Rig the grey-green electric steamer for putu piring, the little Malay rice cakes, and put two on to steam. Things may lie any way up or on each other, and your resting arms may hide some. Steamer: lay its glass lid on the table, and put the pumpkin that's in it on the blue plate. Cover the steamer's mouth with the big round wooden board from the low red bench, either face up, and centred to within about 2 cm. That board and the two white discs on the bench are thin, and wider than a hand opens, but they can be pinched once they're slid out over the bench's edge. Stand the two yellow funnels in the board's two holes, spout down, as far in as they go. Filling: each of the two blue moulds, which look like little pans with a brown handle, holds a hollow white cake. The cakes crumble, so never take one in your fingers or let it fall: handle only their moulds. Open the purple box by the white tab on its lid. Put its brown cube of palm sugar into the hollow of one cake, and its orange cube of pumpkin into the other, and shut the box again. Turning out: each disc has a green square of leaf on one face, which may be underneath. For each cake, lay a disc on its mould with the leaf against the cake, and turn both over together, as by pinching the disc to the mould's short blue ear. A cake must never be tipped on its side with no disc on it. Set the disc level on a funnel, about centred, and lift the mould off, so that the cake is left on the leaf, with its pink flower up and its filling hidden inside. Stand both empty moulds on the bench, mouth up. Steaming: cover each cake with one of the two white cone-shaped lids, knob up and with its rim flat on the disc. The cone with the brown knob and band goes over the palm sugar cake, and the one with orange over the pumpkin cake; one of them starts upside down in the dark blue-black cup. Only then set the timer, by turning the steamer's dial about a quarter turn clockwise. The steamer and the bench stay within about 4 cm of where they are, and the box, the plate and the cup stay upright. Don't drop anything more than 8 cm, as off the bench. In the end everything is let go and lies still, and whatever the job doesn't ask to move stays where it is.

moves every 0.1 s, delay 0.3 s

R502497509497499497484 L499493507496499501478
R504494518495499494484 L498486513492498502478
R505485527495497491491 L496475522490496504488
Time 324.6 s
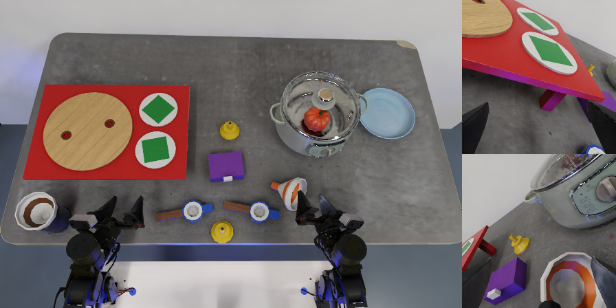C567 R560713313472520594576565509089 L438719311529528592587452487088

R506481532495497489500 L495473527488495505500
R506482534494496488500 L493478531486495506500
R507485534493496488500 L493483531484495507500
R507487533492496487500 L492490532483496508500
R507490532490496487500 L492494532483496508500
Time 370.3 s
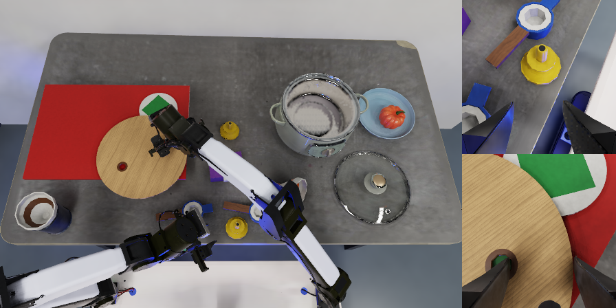C567 R465720357468584544583502556056 L494725289557577529547499412043

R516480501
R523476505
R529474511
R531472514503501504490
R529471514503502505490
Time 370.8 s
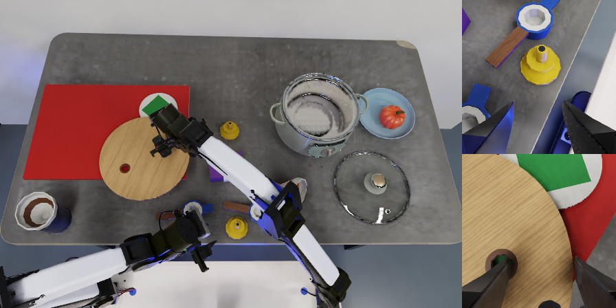C567 R469718355473587540582499557056 L494725289557577529547499412043

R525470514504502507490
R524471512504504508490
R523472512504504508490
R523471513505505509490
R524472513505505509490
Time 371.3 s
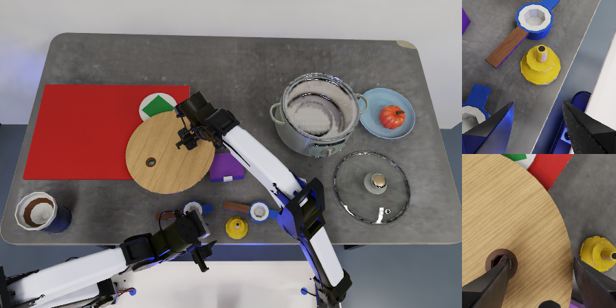C567 R488714359479589540584496555056 L494725289557577529547499412043

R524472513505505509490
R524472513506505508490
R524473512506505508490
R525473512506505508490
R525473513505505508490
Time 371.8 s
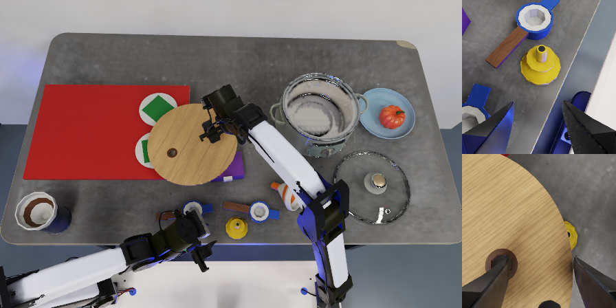C567 R505711362482589542588496547056 L494725289557577529547499412043

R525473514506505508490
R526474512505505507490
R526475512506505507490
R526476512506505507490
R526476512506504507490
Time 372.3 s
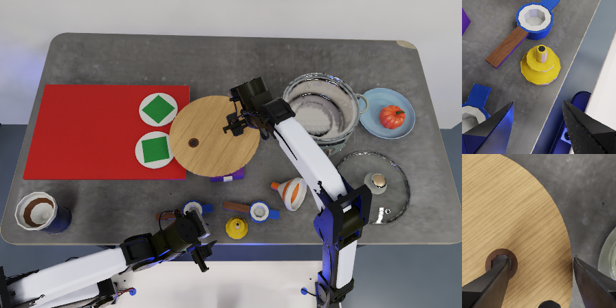C567 R521707366485589543592496539056 L494725289557577529547499412043

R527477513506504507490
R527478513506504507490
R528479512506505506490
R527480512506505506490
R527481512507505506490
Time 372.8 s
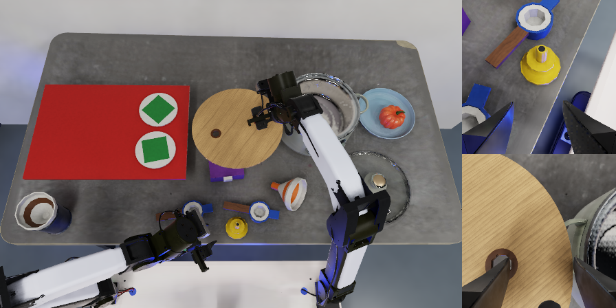C567 R539705369489589545595497531056 L494725289557577529547499412043

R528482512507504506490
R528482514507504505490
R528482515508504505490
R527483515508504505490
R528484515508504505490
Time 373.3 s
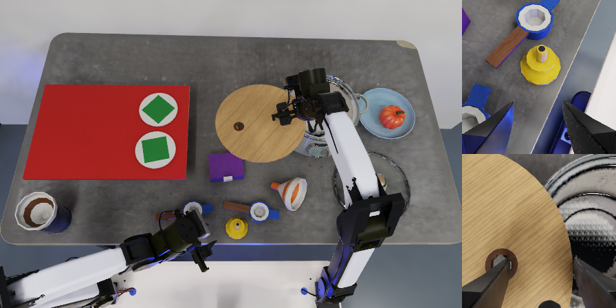C567 R556706371493589544597497523056 L494725289557577529547499412043

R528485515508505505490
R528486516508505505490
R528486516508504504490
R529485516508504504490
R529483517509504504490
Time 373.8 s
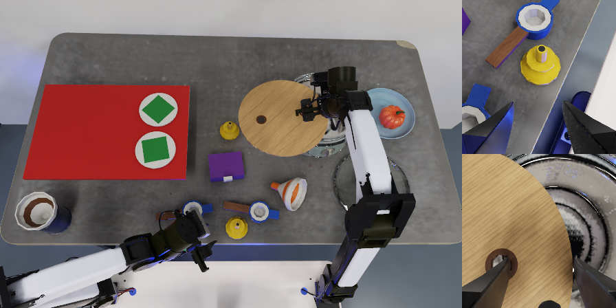C567 R572707374496589545599497514056 L494725289557577529547499412043

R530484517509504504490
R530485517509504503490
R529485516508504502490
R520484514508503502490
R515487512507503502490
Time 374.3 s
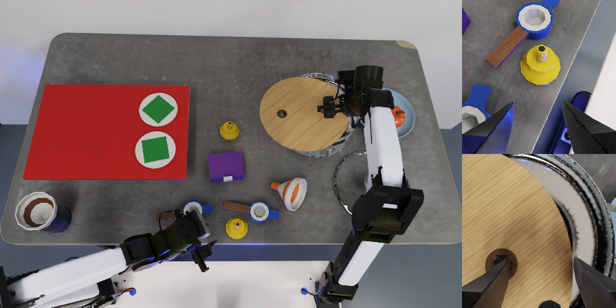C567 R588709377498589546600499507056 L494725289557577529547499412043

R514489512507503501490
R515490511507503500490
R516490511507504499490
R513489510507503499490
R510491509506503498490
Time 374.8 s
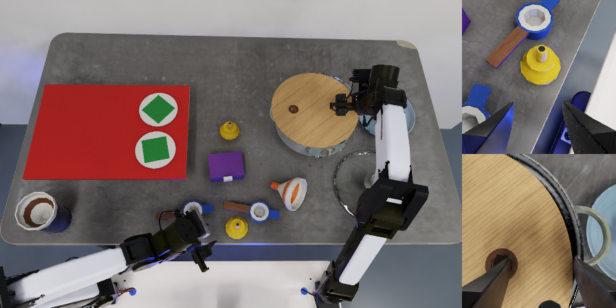C567 R595711379497588547600501504056 L494725289557577529547499412043

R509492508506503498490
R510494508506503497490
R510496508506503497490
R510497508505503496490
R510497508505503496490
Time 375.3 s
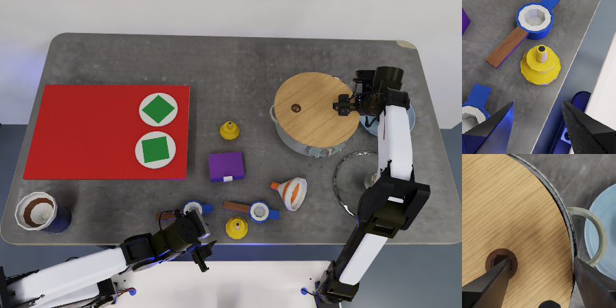C567 R596712379495587548600504503056 L494725289557577529547499412043

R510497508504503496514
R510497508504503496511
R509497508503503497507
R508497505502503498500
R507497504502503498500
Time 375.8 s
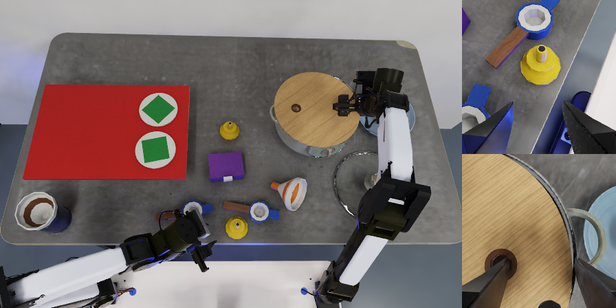C567 R597712380497586551600502503066 L494725289557577529547499412043

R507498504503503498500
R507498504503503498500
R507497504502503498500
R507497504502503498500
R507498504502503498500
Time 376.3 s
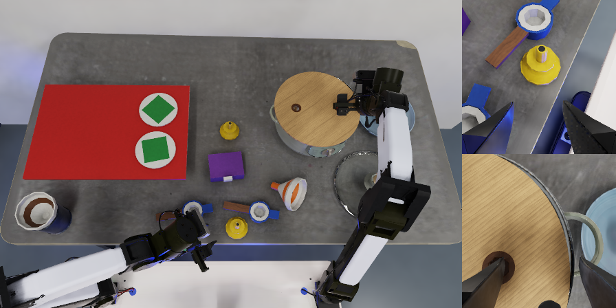C567 R597712380497586551600502503067 L494725289557577529547499412043

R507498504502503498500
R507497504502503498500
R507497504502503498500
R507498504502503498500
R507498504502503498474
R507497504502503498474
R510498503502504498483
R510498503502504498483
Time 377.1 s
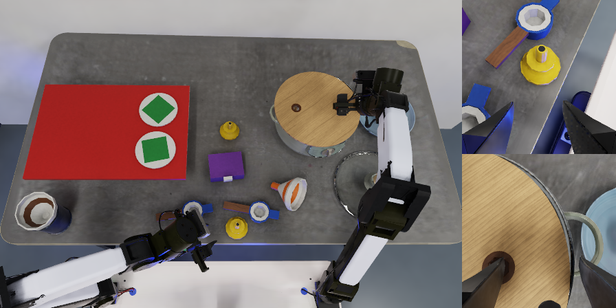C567 R596712381496586551600502504058 L494725289557577529547499412043

R510498503502504497484
R509491503502504497490
R508485504501504497490
R511487505501504497490
R513490507503504497485
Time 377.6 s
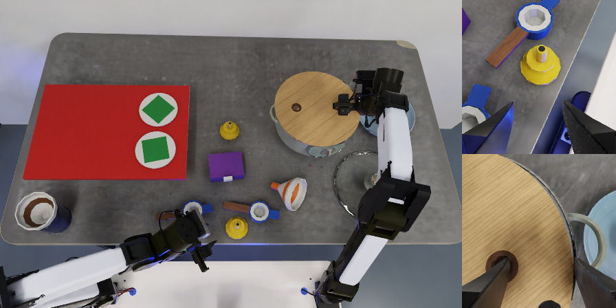C567 R597712381496586551600503504057 L494725289557577529547499412043

R515491508504503497485
R514490507504504497485
R512493506504504497490
R511496506504504497490
R511497506504504497490
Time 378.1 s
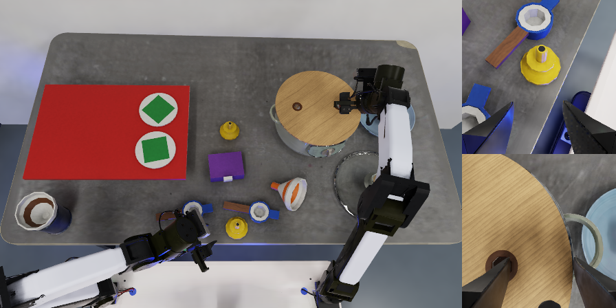C567 R598712381496587549600503504056 L494725289557577529547499412043

R511497506504504497514
R511496506504504497511
R510496506504503498507
R507496506503503498500
R506496506503503498500
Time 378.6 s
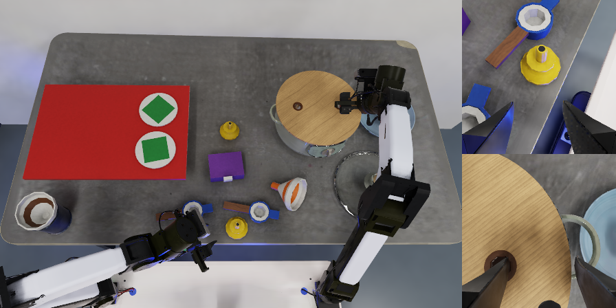C567 R599712381497587550600502503067 L494725289557577529547499412043

R506496506503503498500
R506496506503503498500
R506496506503502498500
R507496506503502498500
R506496506503503498500
R506497506503503498500
R506496506503503498500
R506496506503503498500
R506496505503503498500
R506491506503502498500 L505500502
R506485507503502498500 L511500503
R506478503503503498500 L515500504501501499500
R505474499504503498500 L514499505
R504472499505502499500 L512499504
R502471501506501500500 L510498504
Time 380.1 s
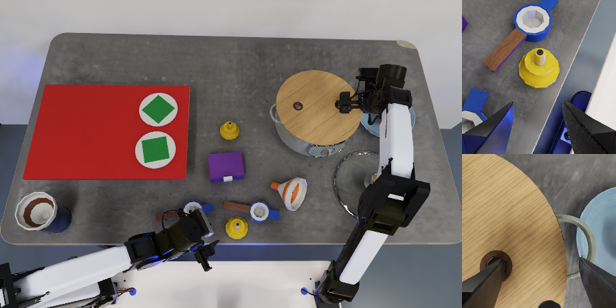C567 R600712381498588548600501502067 L497725289557577528546499411043

R501475502506501501500 L507499503
R500480504506500501500 L506499503
R500482506506500501500 L507499503500500500500
R500483507507500501500 L508499503
R499483507507500501500 L508500503
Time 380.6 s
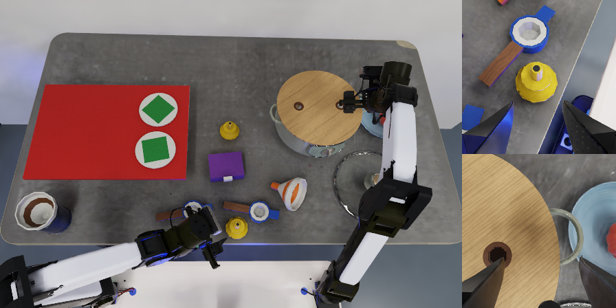C567 R601707378500588547600499501067 L502725290558577528545499411043

R499484507507500501500 L507500503
R499483508507500501500 L505499502
R500487506505501501500 L502500501
R500493503
R500496502
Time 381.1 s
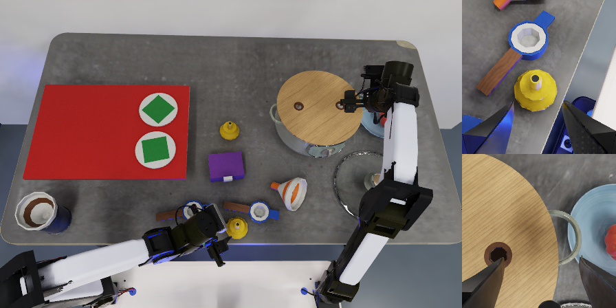C567 R601705379500587550600499501067 L505725292557577528545499411043

R500497501
hold
hold
hold
hold
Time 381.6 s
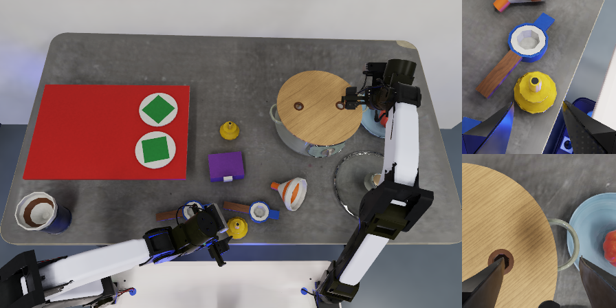C567 R601703380500586552600500500067 L505725292558577528545499411043

L505507503
L511514507
L513517509
L513513509
L512509507
L511507506
